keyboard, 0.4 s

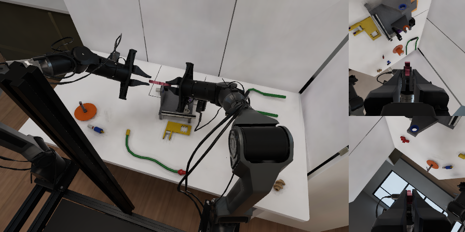R -18 548 516, -75 39 53, -21 61 -76, 9. L -96 530 523, 80 57 21, 23 -60 76, 18. Camera 799, 0 82 57, 100 0 0

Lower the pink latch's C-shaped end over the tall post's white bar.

R> x9 L> s1 x1
